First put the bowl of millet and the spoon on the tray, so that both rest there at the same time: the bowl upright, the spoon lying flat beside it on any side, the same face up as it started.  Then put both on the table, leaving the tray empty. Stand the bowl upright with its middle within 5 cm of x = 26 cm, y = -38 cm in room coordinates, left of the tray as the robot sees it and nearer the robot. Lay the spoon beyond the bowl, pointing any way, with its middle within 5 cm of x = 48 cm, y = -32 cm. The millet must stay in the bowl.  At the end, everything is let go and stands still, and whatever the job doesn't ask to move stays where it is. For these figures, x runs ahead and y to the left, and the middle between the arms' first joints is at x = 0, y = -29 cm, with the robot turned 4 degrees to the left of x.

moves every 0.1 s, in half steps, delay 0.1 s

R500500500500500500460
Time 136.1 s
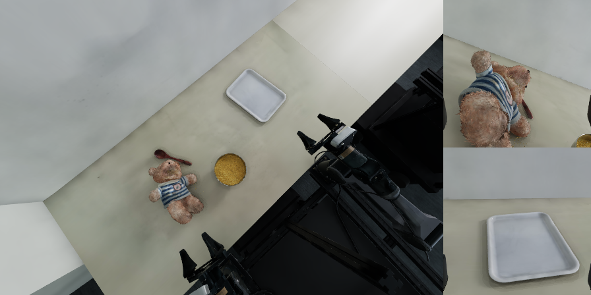C577 R583657310438521575577500564100 L478652208440515579568456560099

R500500500500500500460
R500500500500500500460
R500500500500500500467
R500500500500500500480
R500500500500500500494
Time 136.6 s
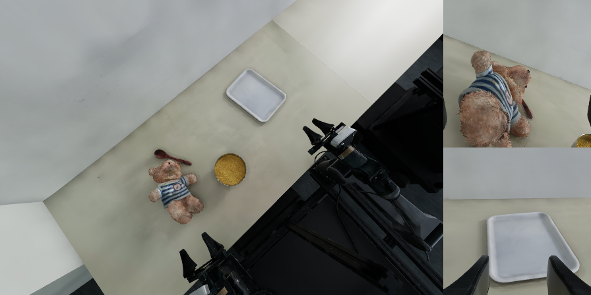C577 R583657310438521575577500564033 L478652208440515579568456560099

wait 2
R497500499499498498500
R493496499500496491500
R487494495500490482500
R477488493502482472500
R467482491505474460500
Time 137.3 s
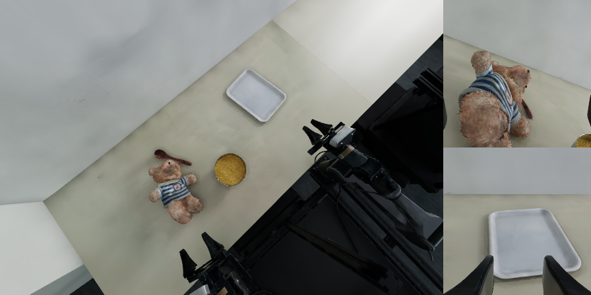C577 R581657309436526572574497567033 L478652208440515579568456560099

R458482491507468450500
R450482488511460444500
R442484485513454439500
R432486483515446433500
R424492480518438430500
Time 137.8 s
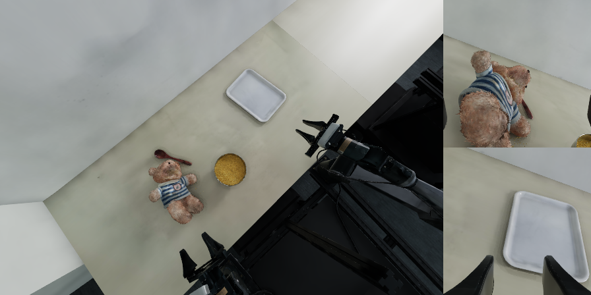C577 R571653307432549555545469583033 L478652208440515579568456560099

R417498473520430429500
R410506463519424432500
R405512454519418433500
R405520448520414435500
R405530439519412438500
